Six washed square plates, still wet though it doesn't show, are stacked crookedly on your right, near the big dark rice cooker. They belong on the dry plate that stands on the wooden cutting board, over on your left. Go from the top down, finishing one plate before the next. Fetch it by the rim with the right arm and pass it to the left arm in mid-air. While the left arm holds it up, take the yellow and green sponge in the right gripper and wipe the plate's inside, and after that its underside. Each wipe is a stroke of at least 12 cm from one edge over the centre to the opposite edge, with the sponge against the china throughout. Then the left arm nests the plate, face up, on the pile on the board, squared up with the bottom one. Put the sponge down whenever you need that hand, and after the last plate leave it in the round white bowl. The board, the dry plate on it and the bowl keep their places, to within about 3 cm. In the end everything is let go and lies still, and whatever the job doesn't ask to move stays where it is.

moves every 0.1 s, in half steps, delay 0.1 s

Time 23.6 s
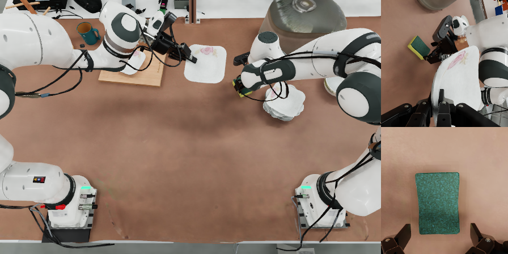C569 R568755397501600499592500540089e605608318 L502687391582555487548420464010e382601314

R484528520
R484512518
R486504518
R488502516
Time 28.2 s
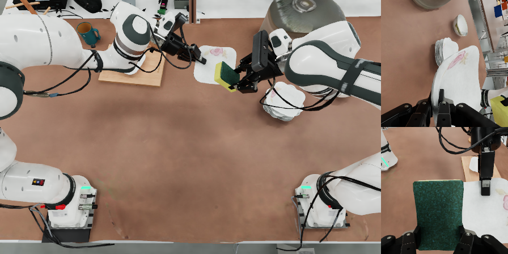C569 R532671359431571511515499599054e639591256 L511687389582555486548420464010e386604316

R490486490 L506502500
R490486488 L504500498
R492488490
R498492492
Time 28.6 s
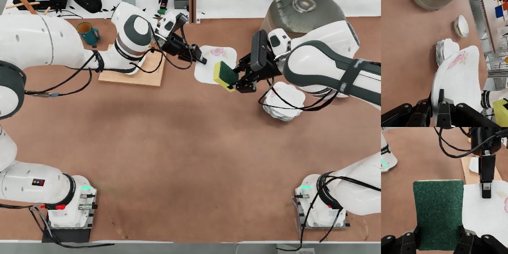C569 R530670358431571511516499599054e639591256 L512687390582556487548420464010e386604317

R502494496
R506496498
R506496498
R506496498
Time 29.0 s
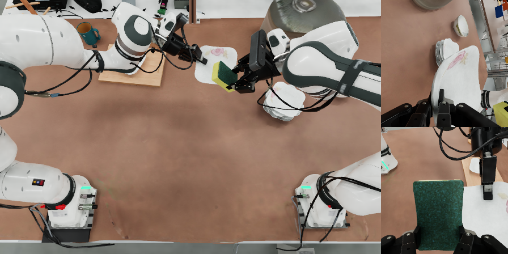C569 R530670358430571511516500599054e639591256 L512687390582556487548420464010e386604317

R506496498
R506498496
R506500496
R504502494
R504504494
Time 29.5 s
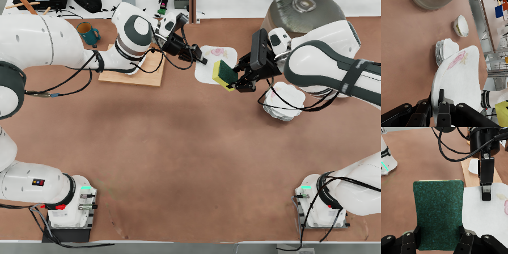C569 R530669358430570512516500599054e640591256 L512687390582556487548420464010e386604317

R504506494
R504506496
R506506496
R504504498
R504502498
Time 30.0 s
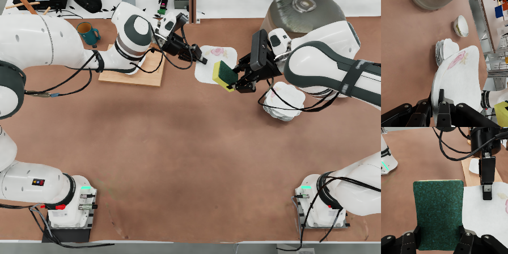C569 R530669358430571512516500599054e640591256 L512687390582555487548420464010e386604317

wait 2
R488506506
R476512514
R454524526
R432536542
